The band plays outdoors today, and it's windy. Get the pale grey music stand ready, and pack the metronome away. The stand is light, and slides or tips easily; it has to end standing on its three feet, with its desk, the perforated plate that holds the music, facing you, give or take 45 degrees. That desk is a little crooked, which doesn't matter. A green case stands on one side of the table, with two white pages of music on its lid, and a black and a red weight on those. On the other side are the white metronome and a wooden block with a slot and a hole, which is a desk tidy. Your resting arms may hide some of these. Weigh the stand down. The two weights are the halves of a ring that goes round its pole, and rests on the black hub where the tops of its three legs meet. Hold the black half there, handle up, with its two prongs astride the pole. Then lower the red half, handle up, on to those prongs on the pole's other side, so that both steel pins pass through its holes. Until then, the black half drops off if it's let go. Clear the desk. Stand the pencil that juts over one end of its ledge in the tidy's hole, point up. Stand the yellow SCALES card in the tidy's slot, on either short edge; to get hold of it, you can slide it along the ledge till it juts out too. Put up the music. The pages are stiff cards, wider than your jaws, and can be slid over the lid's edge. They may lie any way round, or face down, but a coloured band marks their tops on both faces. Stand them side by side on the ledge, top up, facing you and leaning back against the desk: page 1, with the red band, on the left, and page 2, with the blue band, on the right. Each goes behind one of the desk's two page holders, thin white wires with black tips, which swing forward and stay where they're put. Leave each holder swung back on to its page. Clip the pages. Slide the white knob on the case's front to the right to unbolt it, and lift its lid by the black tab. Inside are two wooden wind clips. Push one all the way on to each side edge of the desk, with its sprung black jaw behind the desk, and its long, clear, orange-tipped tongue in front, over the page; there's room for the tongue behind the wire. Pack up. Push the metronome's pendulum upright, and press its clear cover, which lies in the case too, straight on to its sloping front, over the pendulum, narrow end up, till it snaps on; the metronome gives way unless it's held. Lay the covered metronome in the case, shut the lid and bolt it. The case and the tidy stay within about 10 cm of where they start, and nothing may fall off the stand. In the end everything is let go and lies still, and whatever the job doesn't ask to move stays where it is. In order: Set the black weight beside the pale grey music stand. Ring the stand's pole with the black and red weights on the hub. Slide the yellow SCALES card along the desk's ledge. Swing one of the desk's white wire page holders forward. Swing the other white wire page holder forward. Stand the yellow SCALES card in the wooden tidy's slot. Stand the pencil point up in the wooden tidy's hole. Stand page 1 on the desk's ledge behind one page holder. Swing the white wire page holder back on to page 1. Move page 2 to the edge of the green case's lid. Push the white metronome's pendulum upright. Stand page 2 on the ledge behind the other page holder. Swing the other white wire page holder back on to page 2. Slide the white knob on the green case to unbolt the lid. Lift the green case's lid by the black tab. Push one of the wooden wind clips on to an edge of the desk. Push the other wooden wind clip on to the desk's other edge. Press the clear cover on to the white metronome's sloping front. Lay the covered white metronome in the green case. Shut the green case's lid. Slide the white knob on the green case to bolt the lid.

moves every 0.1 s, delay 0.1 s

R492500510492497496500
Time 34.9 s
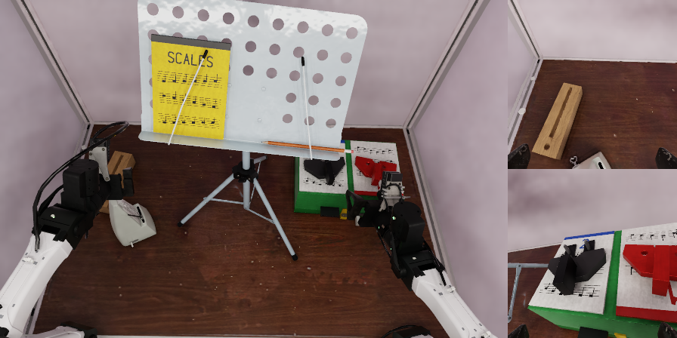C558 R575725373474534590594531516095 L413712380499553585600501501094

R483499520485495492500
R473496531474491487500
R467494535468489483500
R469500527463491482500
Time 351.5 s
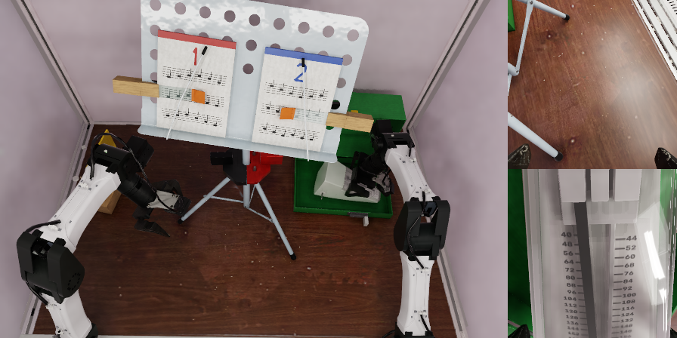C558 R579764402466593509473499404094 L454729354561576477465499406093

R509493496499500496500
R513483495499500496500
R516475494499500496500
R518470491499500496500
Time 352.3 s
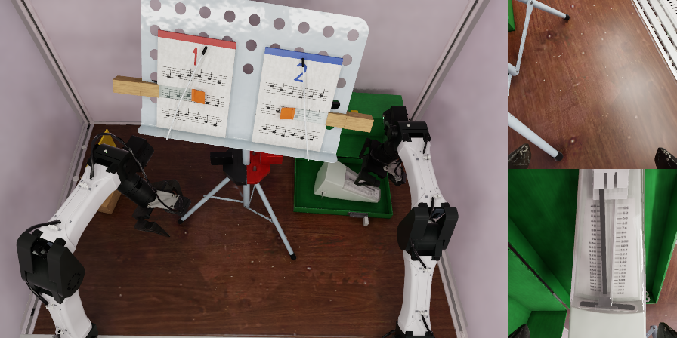C558 R583747404466593516470506405094 L454729354561576477465499406093

R508513486491498496500
R506519489492498496500
R506521493493498496500
R506521495494498496500
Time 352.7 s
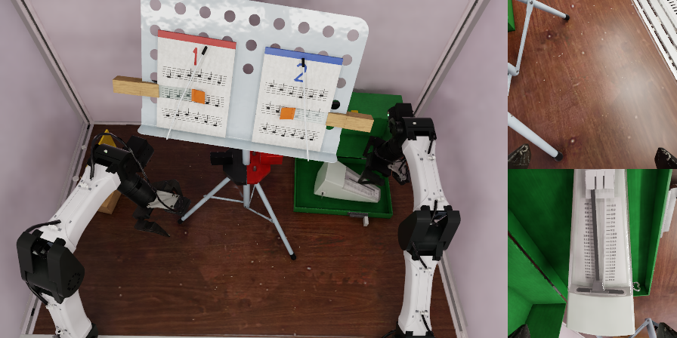C558 R584743402466593515470504405094 L454729354561576477465499406093

R506521495494498496500
R506521495494498496500
R506521495494498496500
R506521495494498496500
R506520495494498496500
R506519496494499496500
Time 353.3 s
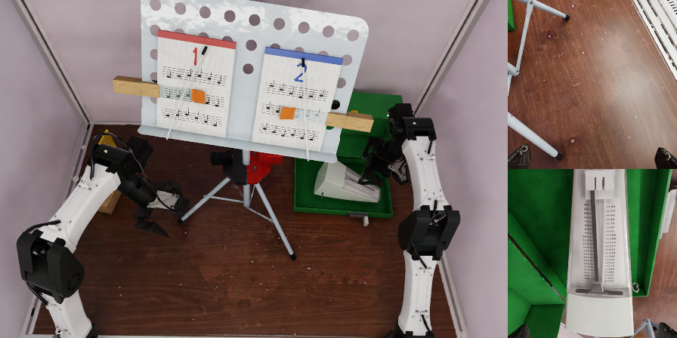C558 R584744402466593514471504404094 L454729354561576477465499406093

R505514497496499497500
R504507498498500497500
R504503499
R504503499
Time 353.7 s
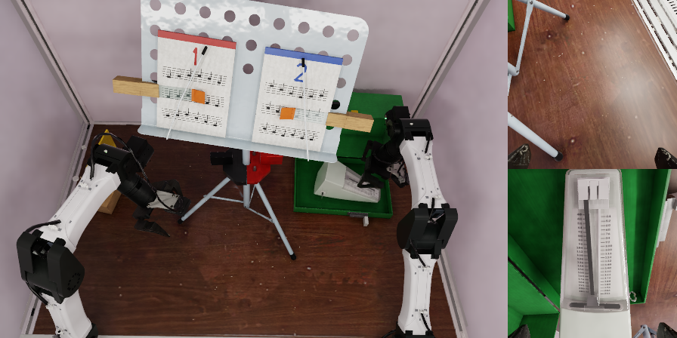C558 R584747401466594510472500404094 L454729354561576477465499406093

R504503499
R504503499
R504502499
R504501500
R504501500
R504501500
R503501500
R504501500
R504501500
R504501500
R504497503505493491500
R504493506510486485500
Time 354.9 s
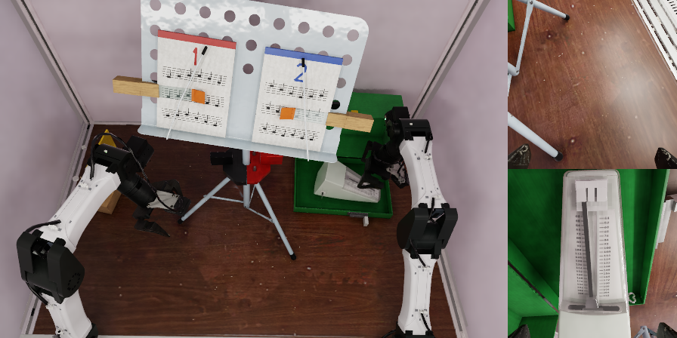C558 R584748401467594509473500404094 L454729354561576477465499406093

R502486512518476475500
R498477519524468468500
R489468524530461464500
R485459527533457462500
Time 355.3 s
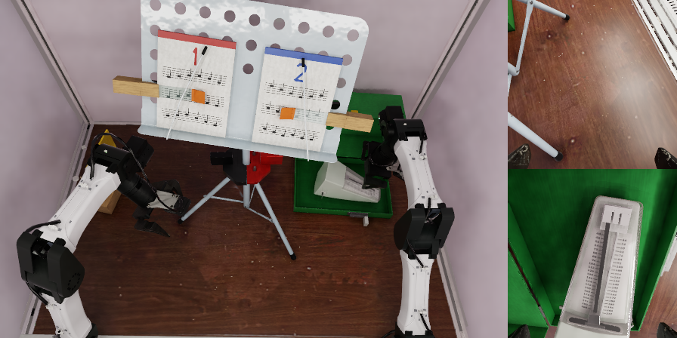C558 R586749402483598513494512401094 L454729354561576477465499406093

R484455529535457461500
R484452534538457461500
R482449538539457461491
R479444542540457462491
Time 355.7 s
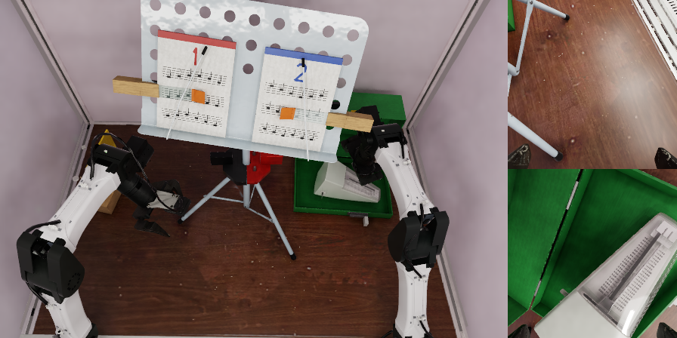C558 R579743406504594533543529414093 L454729354561576477465499406093

R480434548540459463493
R481426551540461464500
R484423550537466467500
R485425547534470470500
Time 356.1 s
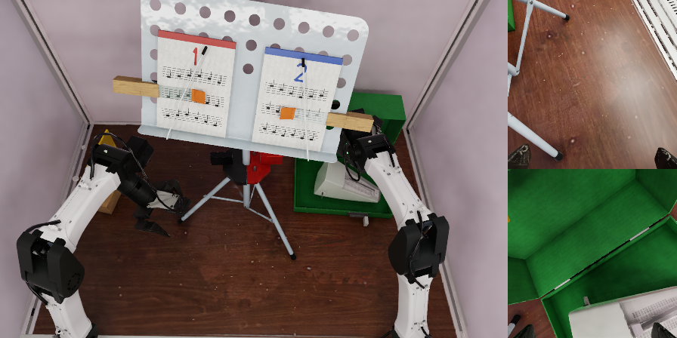C558 R573734416510579560582528450086 L454729354561576477465499406093

R485431540529475474500
R484435536527479477500
R483440532524483481500
R482449529522486484500
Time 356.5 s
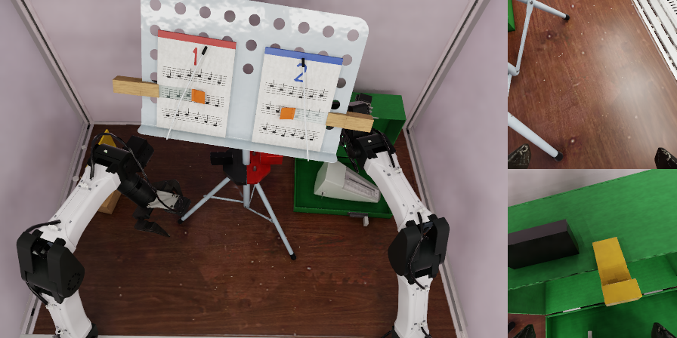C558 R570722425508564576597513478086 L454729354561576477465499406093

R483461524518489487500
R485470520515492490500
R487474515513495493500
R487473513512497497500
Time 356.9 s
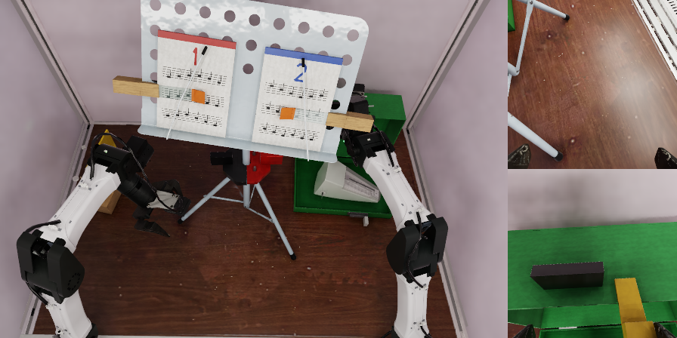C558 R569717430507557582599502490086 L454729354561576477465499406093

R487473511512498500500
R487473510511498501500
R487474509511499502500
R487474509511499502500
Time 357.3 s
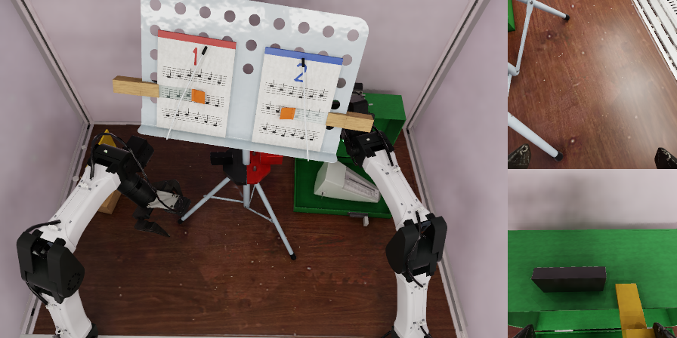C558 R569717430508556583600499491086 L454729354561576477465499406093

R487474509511499502500
R487474509511499502500
R487474509511499502500
R487474509511499502500
R487475509511499502500
R488476508510499502500
R488478507509498503500
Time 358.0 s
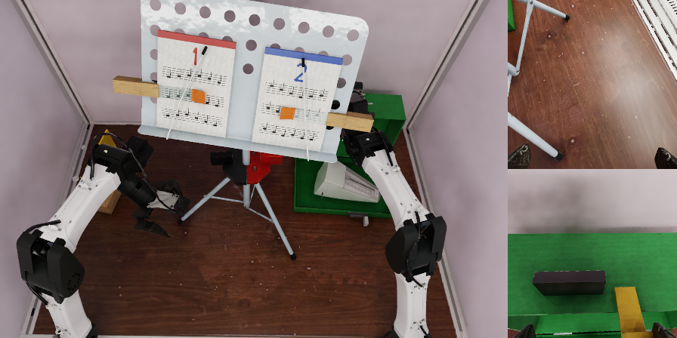C558 R569716431509554584600498491086 L454729354561576477465499406093

R488479506509498503500
R488480506508498503500
R487481505508498503500
R489483504506498503500
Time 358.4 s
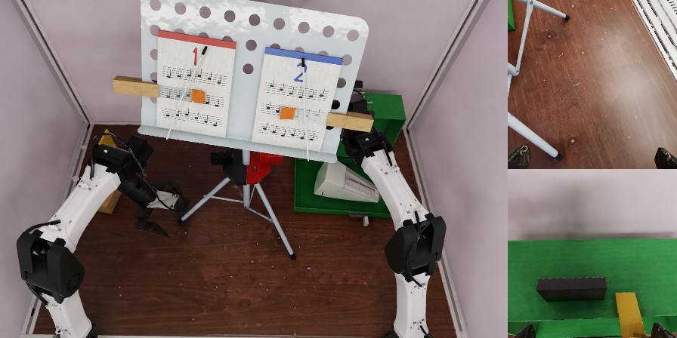C558 R568714432509552585600498491086 L454729354561576477465499406093

R493488504505498502500
R498490503504499502500
R499492503503499502500
R499493503503499502500
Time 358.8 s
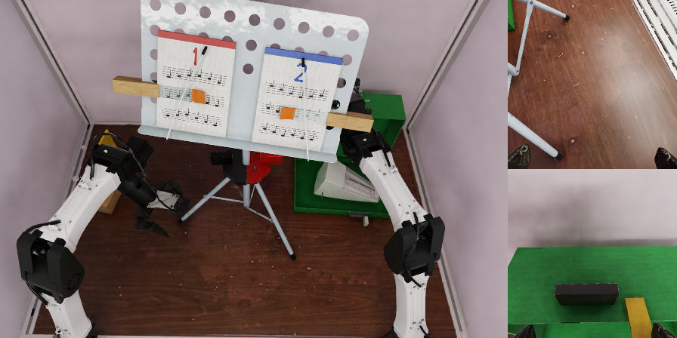C558 R566712432507549587600499492086 L454729354561576477465499406093

R499494503502499502500
R499494503502500502500
R499494502502500502500
R499495502
R499497502
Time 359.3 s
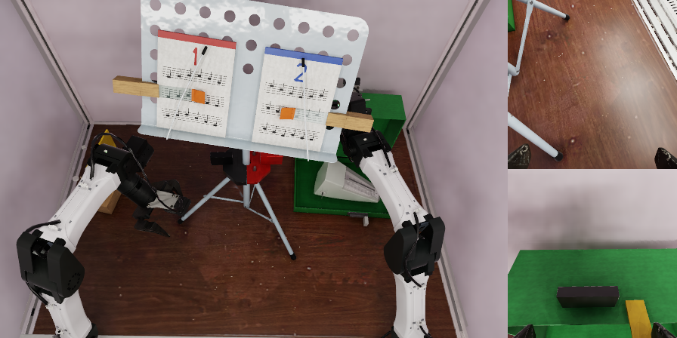C558 R566712432507549587600500492086 L454729354561576477465499406093

R500497502
R499500506
R499502510
R499506516501499501500
R499510520
R499512522
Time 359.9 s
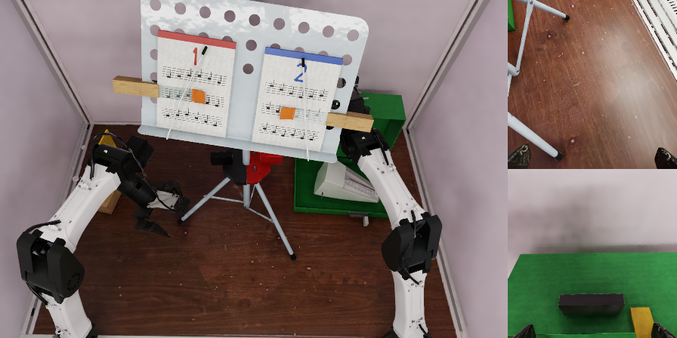C558 R565712435506548588600500493086 L454729354561576477465499406093

R499512522500499500500
R501511519
R504510516
R506506510
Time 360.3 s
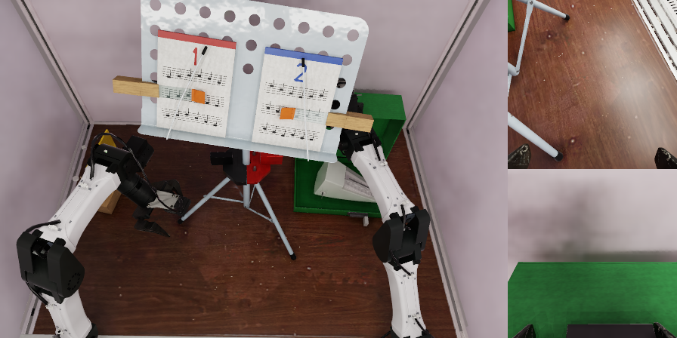C558 R562716442505547588600500494086 L454729354561576477465499406093

R507504505
R508504502498500500495
R508504502498500500495
R508504502498500500495
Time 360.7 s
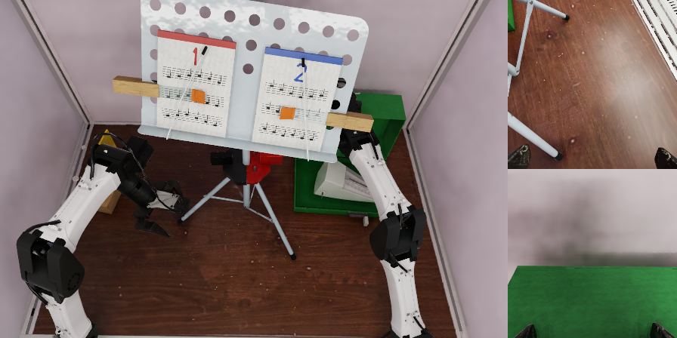C558 R562716443505547588600499494083 L454729354561576477465499406093

R507504502499500501495
R506503502499500501495
R506503502499500501495
R505503501499500501495
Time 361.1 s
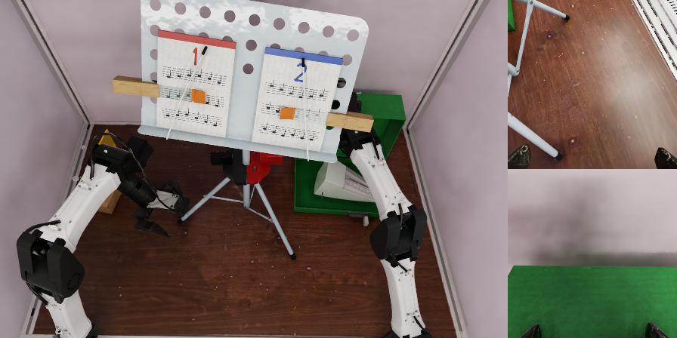C558 R563716443506547588600499494077 L454729354561576477465499406093

R504503501499500501495
R503503501499500501495
R503503501499500501495
R502503501499500501495
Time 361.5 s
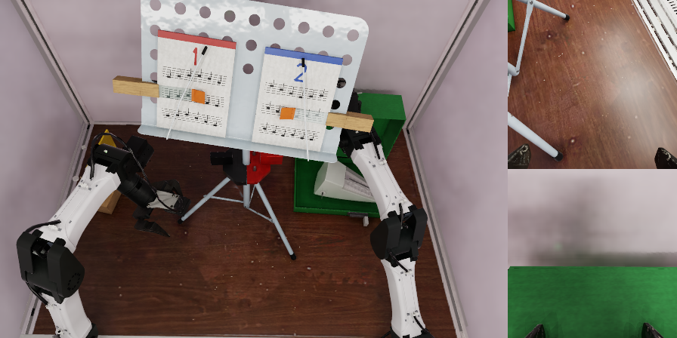C558 R564717443506547588600499494070 L454729354561576477465499406093

R501503501499499501495
R501503501499499501495
R500503501499499501495
R500503501499499501495
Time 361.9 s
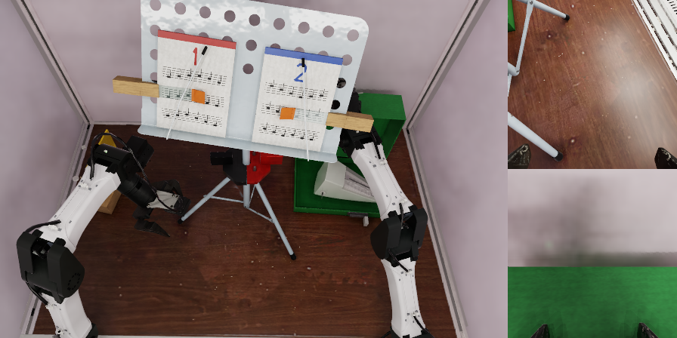C558 R564717443507547588600498493064 L454729354561576477465499406093

R499503501499499501495
R500503501500499501495
R499503501500499501495
R500503502500499502495
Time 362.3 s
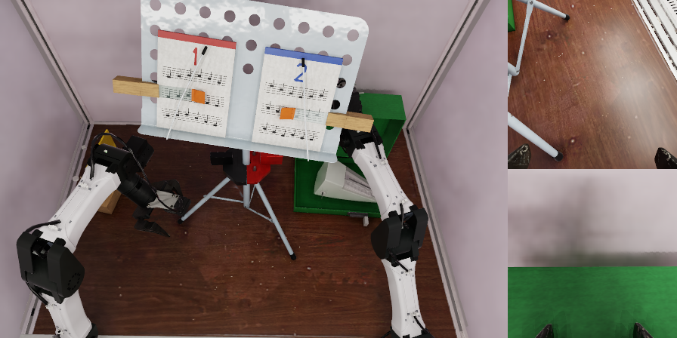C558 R565717443508548588600498492058 L454729354561576477465499406093

R499503502500499502495
R499503501500499502495
R499503501500499502495
R498503490500499502508
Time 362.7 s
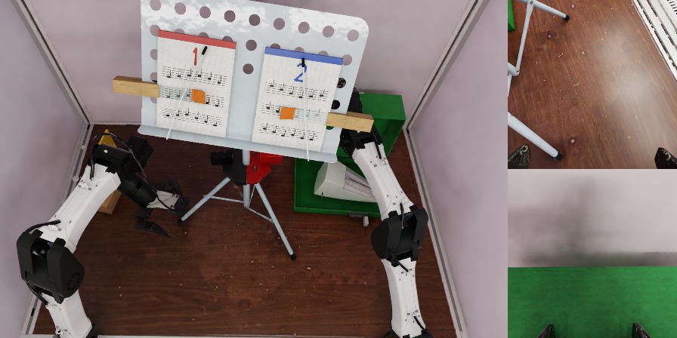C558 R565717443508548588600498492057 L454729354561576477465499406093

R497502478
R497504460
R496505445
R495510435498499501500
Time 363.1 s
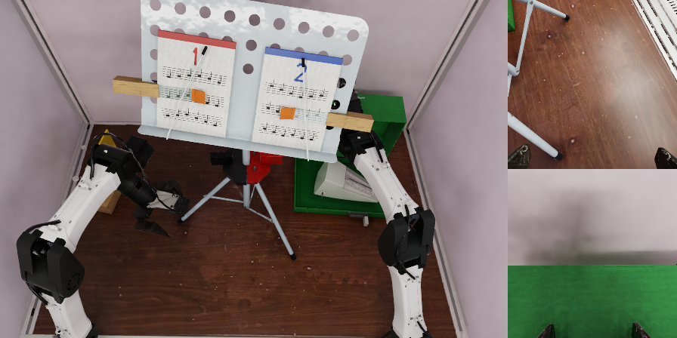C558 R565716438507545589600499492056 L454729354561576477465499406093

R495515433
R495522436
R496527438499499500500
R496533440
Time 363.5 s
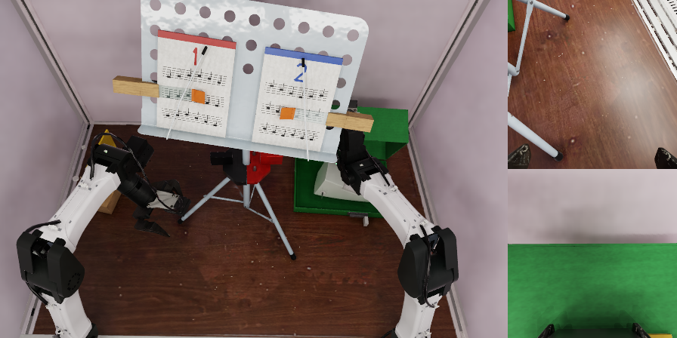C558 R564719419506544589600500493056 L454729354561576477465499406093

R496538442499500500500
R497544445
R497548448499500499500
R497554451
